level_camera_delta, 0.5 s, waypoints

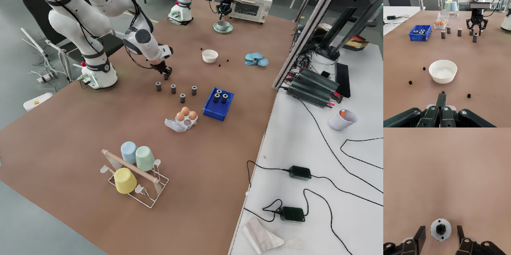R -130 720 932, 20 88 43, 91 0 -42, 50. L 254 567 1428, -31 50 -81, -93 0 36, 0. Camera 769, 5 82 58, 100 -6 0

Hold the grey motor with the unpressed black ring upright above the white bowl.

R502501502502499499499 L500500500500500500501
